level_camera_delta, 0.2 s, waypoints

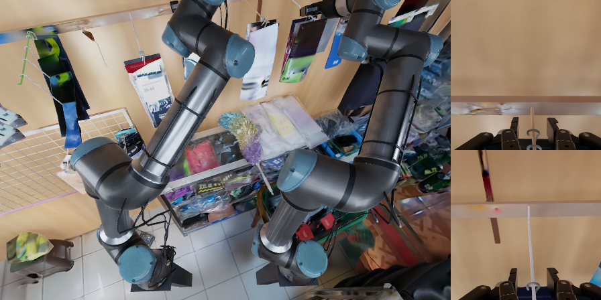R 295 399 846, -30 53 79, 93 0 36, 39. L -116 364 786, -30 53 79, 93 0 36, 38. Camera 1092, 1 84 54, 100 -1 0

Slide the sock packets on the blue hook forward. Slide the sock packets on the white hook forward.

R500501500500500500499 L500501501
